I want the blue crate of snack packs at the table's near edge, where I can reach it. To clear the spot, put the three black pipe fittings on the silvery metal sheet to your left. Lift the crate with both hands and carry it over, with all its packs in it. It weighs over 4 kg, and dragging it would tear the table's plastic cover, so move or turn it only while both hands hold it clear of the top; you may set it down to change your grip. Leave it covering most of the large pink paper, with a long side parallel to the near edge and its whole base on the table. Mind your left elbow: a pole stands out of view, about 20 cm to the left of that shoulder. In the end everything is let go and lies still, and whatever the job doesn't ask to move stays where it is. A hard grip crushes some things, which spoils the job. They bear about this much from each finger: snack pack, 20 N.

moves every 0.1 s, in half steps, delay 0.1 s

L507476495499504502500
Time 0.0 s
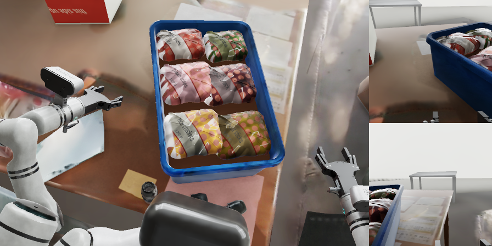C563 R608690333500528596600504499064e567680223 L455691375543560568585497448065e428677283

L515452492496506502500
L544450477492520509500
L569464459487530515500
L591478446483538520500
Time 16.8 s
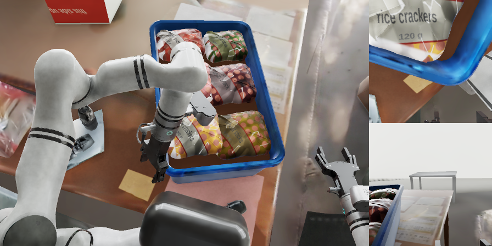C563 R608690333500528596600504499064e567680223 L489682313475593474548489413061e458611327

L616508436512512495500
L615532446514512493500
L614548456516512493500
L607568468518508492500
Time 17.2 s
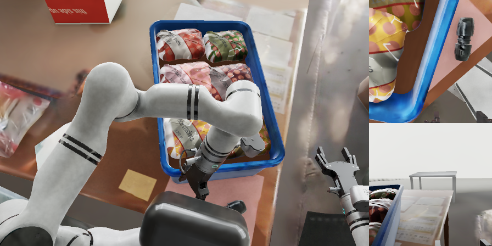C563 R608690333500528596600504499064e567680223 L513686301477596485541495409061e479609319

L599582477518508489500
L584586488518506489500
L577586490515508489500
L562572493511506491500
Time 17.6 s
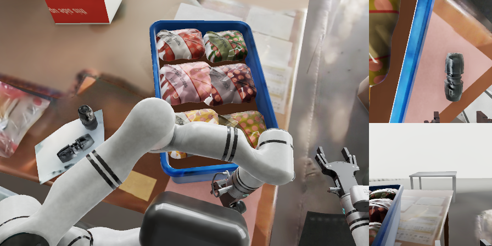C563 R608690333500528596600504499064e567680223 L533702298485599498537504407061e494615308

L548558494509504492500
L525532495505502497500
L507510495
hold
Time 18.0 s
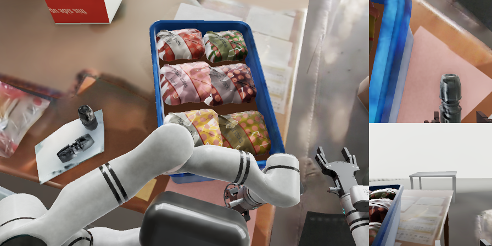C563 R608690333500528596600504499064e567680223 L541712297490599504535507406061e499621301

hold
hold
L497522500
L495546503
L490564502500502500500
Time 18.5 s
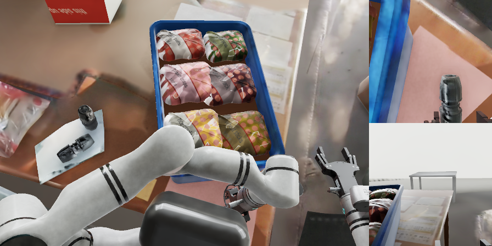C563 R608690333500528596600504499064e567680223 L541715297490599504535508406061e499622301

L490568502
L493558499
L494546500
L497528500500502500469
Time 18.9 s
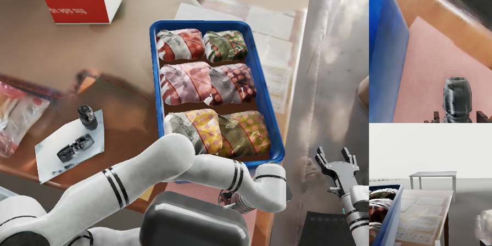C563 R608690333500528596600504499064e567680223 L540726298490599504534508406061e498629300

L497514500500502500469
L500504500500500500479
L500504500500500500486e504494495
L500504500500500500486e504494495
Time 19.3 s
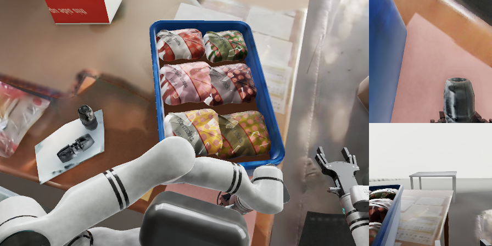C563 R608690333500528596600504499064e567680223 L539729298490599504533508406045e498631300

L500504500500500500486
hold
hold
hold
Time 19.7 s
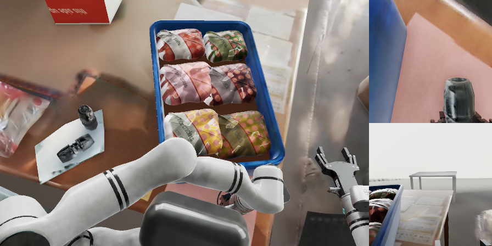C563 R608690333500528596600504499064e567680223 L539729298489599504533507406045e499629300

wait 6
L500480500
L503456500
L499426502499500502490
L490410502497498503490
L468398509493498508490
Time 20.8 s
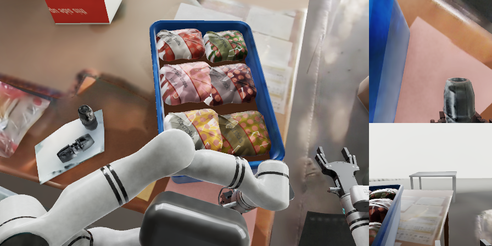C563 R608690333500528596600504499064e567680223 L538719297488599503533507406045e498623302

L450392515491498511490
L435394518490498512490
L428398517487498512490
L421404522485496514490
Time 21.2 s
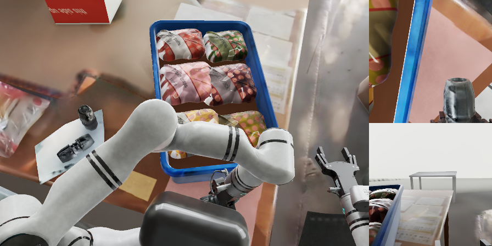C563 R608690333500528596600504499064e567680223 L527697299480598496533503405045e492612309

L417408526487496512490
L410420531488494511490
L405428537488492508490
L401440547488492505490
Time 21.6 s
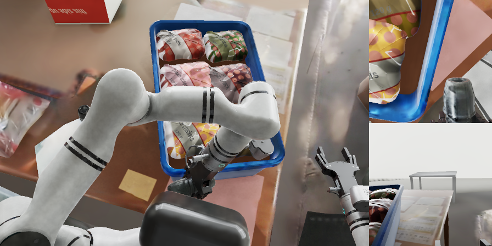C563 R608690333500528596600504499064e567680223 L509680304471595486535497406045e480604317

L398450554489490504490
L394464559490488502490
L394474562492486501490
L394482565493484499490
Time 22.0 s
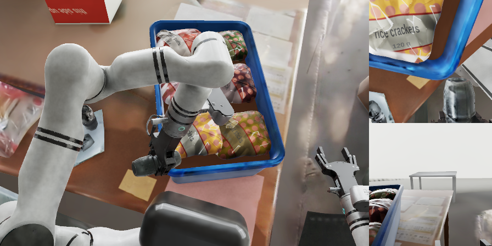C563 R608690333500528596600504499064e567680223 L488671316470593477540491409045e462600324

L393488566493484499490
L392496568494484498490e413484499
L390502566497484497490e419482493
L393508563501482493490
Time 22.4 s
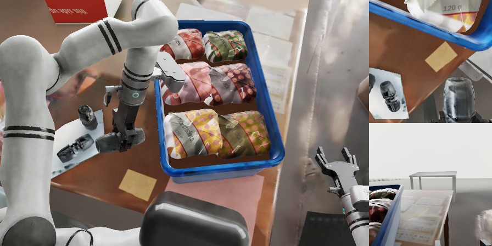C563 R608690333500528596600504499064e567680223 L466669329473592470547485413045e444599326

L393518561504482493490
L389530558505482494490
L392538555508482491490
L394550549511482491490
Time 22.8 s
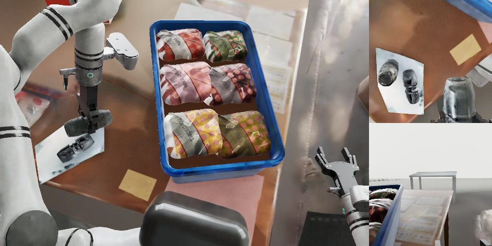C563 R608690333500528596600504499064e567680223 L444674342482594470554484418045e428600324

L394558546513484490490
L398564542516486487490
L398566542516484487490
L409580535515484489490
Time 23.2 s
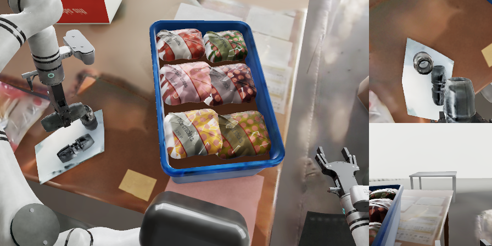C563 R608690333500528596600504499064e567680223 L423686352493597478560487421045e415605320

L423592531513486490490
L450606518508492494490
L472618508503496497490
L493610499
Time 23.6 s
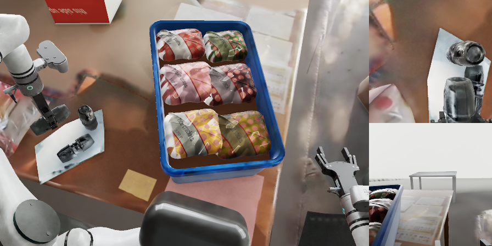C563 R608690333500528596600504499064e567680223 L410705358500599487565490425045e408614317

L498598496
L503574497
L501558496
L500538497
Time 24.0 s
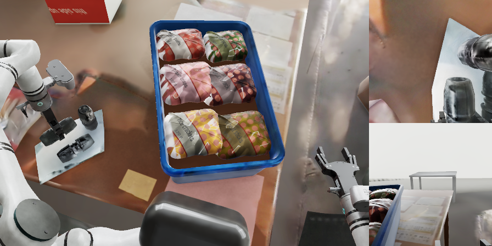C563 R608690333500528596600504499064e567680223 L409723358500599486565489425045e411625319

L501524498
L500514500502498501514
L500510500502500501513e498512496
L497504500500500500510
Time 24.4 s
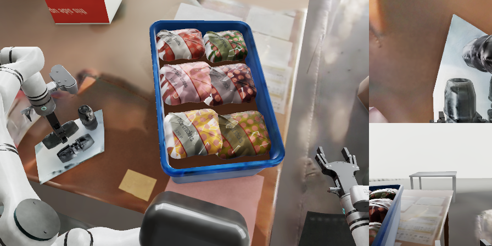C563 R608690333500528596600504499064e567680223 L410727358500599487566490425051e412628319

L495502496
hold
hold
hold
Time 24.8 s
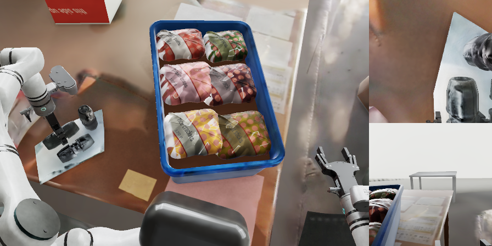C563 R608690333500528596600504499064e567680223 L409728357500599487566490425056e412629319

hold
R493500499496502505500 L499474504
R486498498494504510500 L499446507
R480498499491504511496 L504418517
R481500497490504512500e522490471 L507404519503498497500
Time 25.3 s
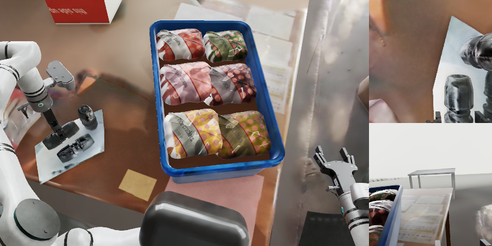C563 R606690333501531595599509496064e567680222 L409721358500599486566490426056e411625319

R479500497488504514494e532486466 L531404540509490492492
R485500493485506514500 L552412556513482488492
R477498496486504517494 L572424567517478480486
R470496498487502518500 L576432571520474480490
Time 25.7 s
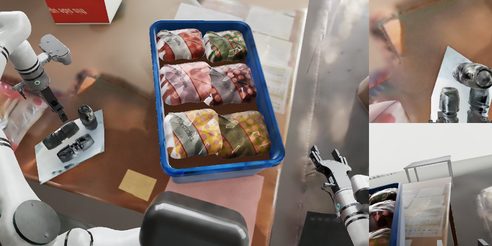C563 R602690332500539592597522491057e571678219 L417703367508599493572490432048e412617320

R467494498487502521494e535488496 L578448578520472477490
R467494498486504522500e541486496 L579458586519472474494
R470496495486502520493 L578474591519466472495
R466496497487500521495 L582482595520464470500
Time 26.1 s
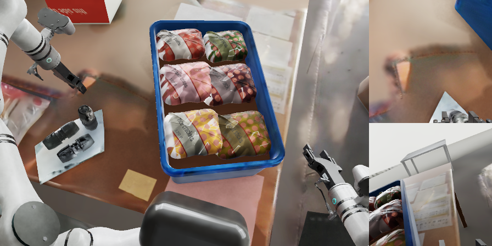C563 R595689331495548588591538485050e577677220 L432692384524596511584485448036e416614322

R467494498490500523493 L574492595520462470500
R467492498490500523500 L571496595522462469500
R467494498490500523494e529490512 L561502595519462469500
R469492500493498520500e525490511 L554504594519460469500e516548506
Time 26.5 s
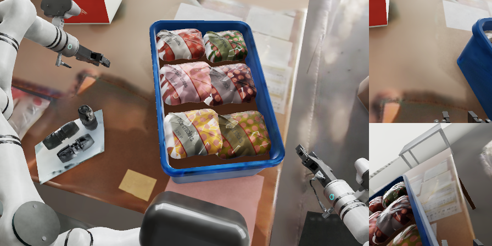C563 R588688330487553584582553480043e582676223 L447690404538586535591471471035e418619323

R471496496493498520495 L550504586516462472500e516546503
R473496498493498520500 L541508575514468475500
R477496499496498517500 L529508562511474481500
R482496500497498513500 L529504552510478482500
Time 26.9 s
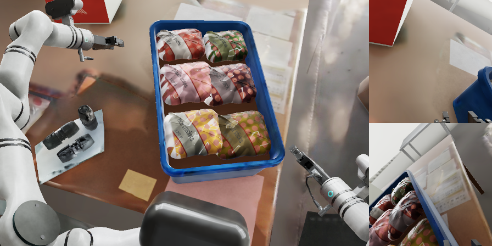C563 R582687330478554581574564478038e585675225 L455690422542572555589455491035e422627324

R483496498497498513500 L517504538506488490500
R483496498497498513500 L505506528
R490498499499500507500 L508502518e562486519
L521496503500500497500
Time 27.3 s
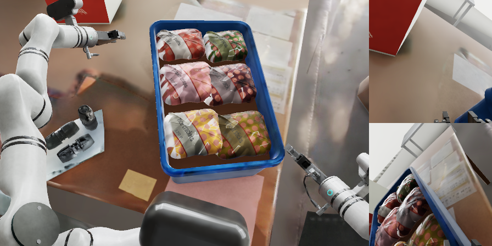C563 R578687330472554580568570477038e586674226 L456691429540567562587451496035e431628327

L511498499
hold
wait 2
L503490508503498497500e506498502
L511466530512494492500e519492506
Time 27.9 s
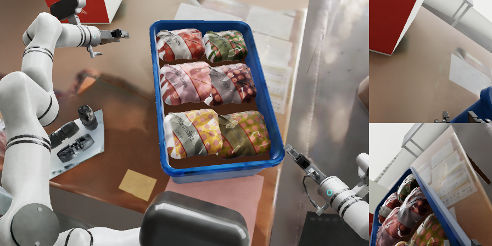C563 R578687330472553580568570477038e585675226 L458691430541567562587450496035e434627328

L522440554520488486500e536484507
L534432561523482480500e550476509
L540450548518480479500e564468508
L556482524510480479500e570464505
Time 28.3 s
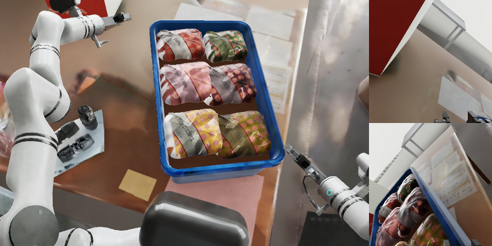C563 R578687330472553580568570477038e585675226 L461680440540553574581442498035e441624329

L572512499500484484500e568464501
L581532477492490488500e558470497
L574536469491496492500e544478495
L552526476494498495500e527486497
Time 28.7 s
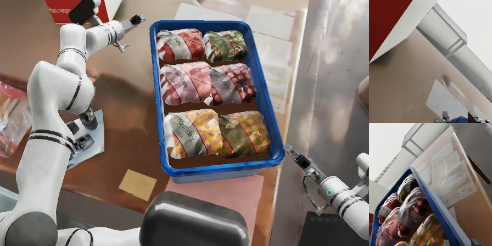C563 R578687330472553580568570477038e585675226 L474683439538550578575434506035e453618329

L522510490e511494499
hold
hold
hold
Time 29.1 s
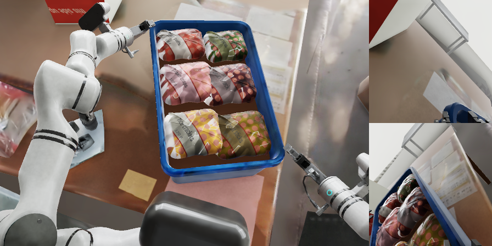C563 R578687330472553580568570477038e585675226 L479686437538551577574433508034e456617329

hold
R499512502 L496510502
R496524502500498500500 L493522502
R490530502 L499534502
R487530502 L508536499
R483526504499500502494 L515530497
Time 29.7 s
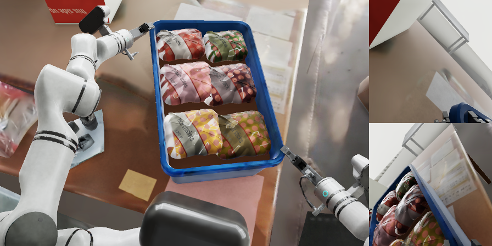C563 R577691330471553580569569478038e582676226 L478690437538551578574433508034e455620329

R485522505499500502494 L514524499
R485516505499500502494 L513516500
R487516502e500498487 L511516499
R490510502e507494482 L506512500499500502495
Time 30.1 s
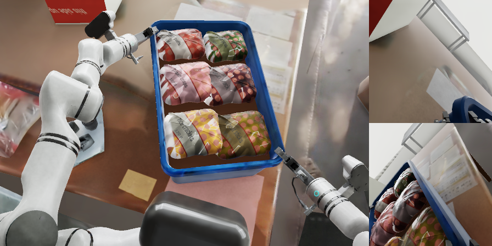C563 R573695331471553579568570478031e579677225 L481694438538551578574433508034e455625328

R500508500 L503508500499500502495
R500506500500500500469 L500506500500500500468
R498506499500500500469 L501504498500500500470
R503508497498502499475 L498506499500500500479
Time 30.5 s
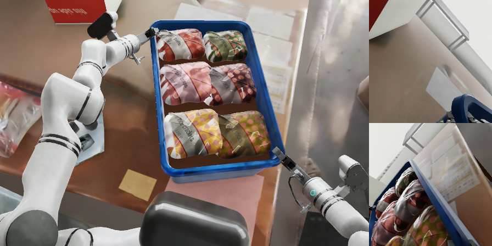C563 R572695332471553580568570479025e580677224 L483694438538551577574433508022e456626328

R503508497498500499475e509494492 L498506499500500500479
R503508497497500500475e511494494 L497506497497500500479
R503508497 L497506497
R503508497 L498506499
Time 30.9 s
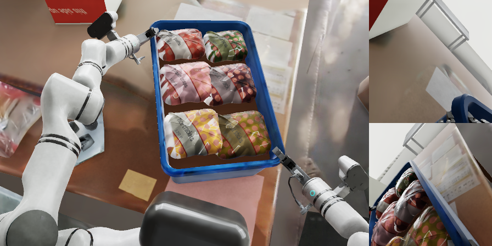C563 R572695332471552580568570479025e580676223 L483694438538551577574433508022e455626328

R503508497 L498506499
R503508497 L497506497
R503508497 L497506497
R503508497 L497506497
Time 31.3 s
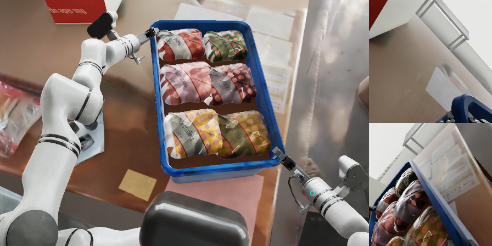C563 R572695332471552580568570479025e580676223 L483694438538551577574433507022e455626328

R503508497 L497506497
R503508497 L497506497
R503508497 L498504499
R503508497 L498504499
R503508497 L498504499
R503508497 L498504499
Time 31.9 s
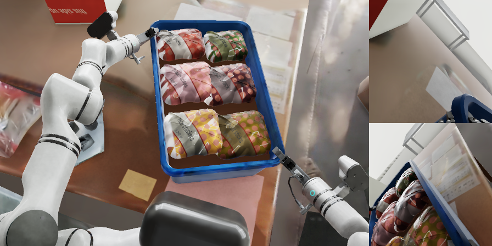C563 R572695332471552580568570479025e580676223 L483694438538551577574433508022e455626328

R501504498 L500500500
R502498501 L502496501
R500490506501500498490 L503488505503498500490
R499480510 L506478508
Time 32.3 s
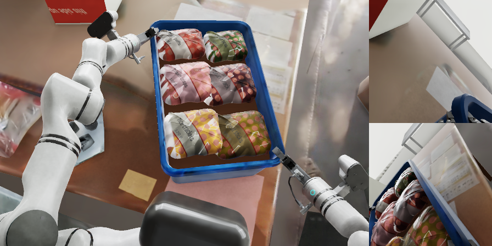C563 R572695332471553580567570478025e581676223 L483694438538551577574433508022e456626328

R499478510504502498490 L508474509
R498476511506502500490 L509472511
R498476511507502501490e512494492 L508474512504500498490
R498478511508502499490e512492489 L508474512507498498490
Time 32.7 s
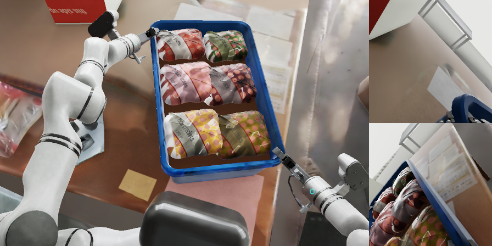C563 R572695332472555579568569476025e581676224 L483694438537553577575434510022e456625328

R498476511510500501490 L508474512507498498490
R498476511507500501490 L506474511504498495490
R499476510506500502490 L506474511504500495490
R499476510507500501490 L506474511504500495490
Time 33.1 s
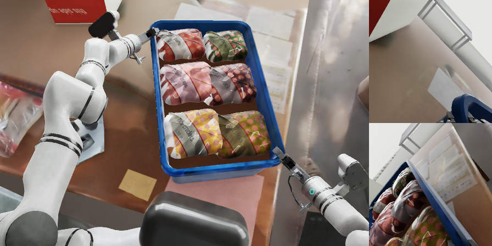C563 R573695332473554579568569476025e583675223 L482694438536552577575435509022e457625328

R501480508507500501490 L504474511504500495490
R501482508507500501490 L504474511
R499488504 L505476510
R499490502 L503478508
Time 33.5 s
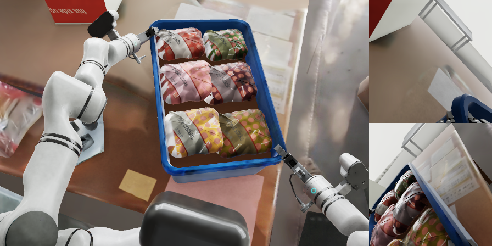C563 R573693333473553581568570478025e583675223 L482694438536552577575434510022e457625328

R499490502 L503476508
R499488502 L503476508
R500486503 L503476508
R500486503 L502476507
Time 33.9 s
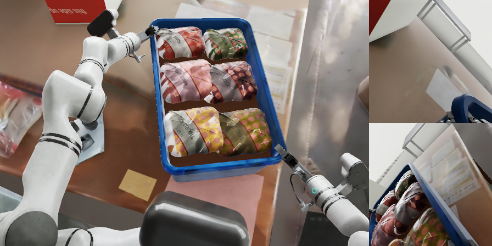C563 R573692333472552581568570478025e583675223 L482693438536551578574434509022e457624328

R499484502 L502474507
R499482502 L503472505
R499488502 L503476505
R499492502 L502482507
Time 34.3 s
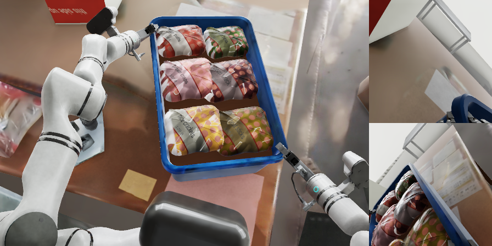C563 R573690333473552581568570478025e585674223 L482690438536552578575434509022e457622328

R499496502 L503486505
R499496502 L503486505
R500496500 L503486505
R500496500 L503486505
L503488505
L502492504
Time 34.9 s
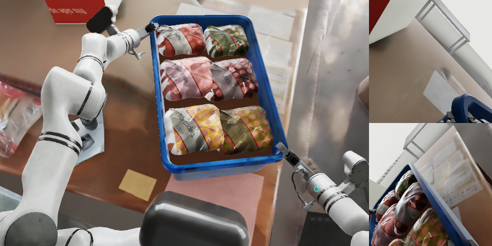C563 R573689333472552581568570478025e585674223 L483689438537551578574434508022e457621328

L500494503
L500494503
L500496503
hold
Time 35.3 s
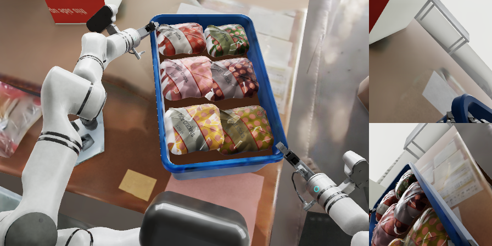C563 R573689333472551581568570478025e585674223 L483689439537551578574434508022e457621328

hold
hold
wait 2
R500496500 L497496497
R502492501 L495492496
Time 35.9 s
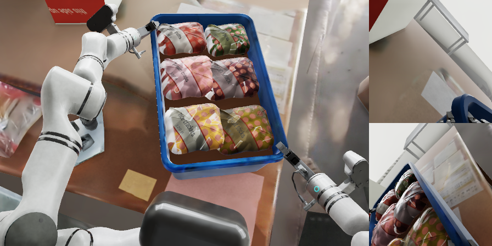C563 R573689333472551581568570479025e585674224 L483688439537550578574433508022e457620328

R504488501500498500490 L494486492502496501490
R508486499498496499490 L492484488
R511488499498494499490 L492484482500496500490
R513490500500494500490 L490482478500494500490
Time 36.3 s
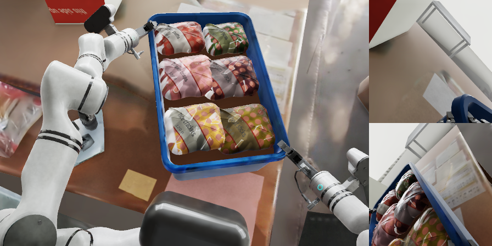C563 R574686333470551580568570480025e588673225 L481686437534550579574434510022e459615328

R517494499499492502490 L488486471500492500490
R518498500497492500490 L488488468500492497490
R520500501497490500490 L484490463501490496490
R521502500500488500490 L483490459503490497490
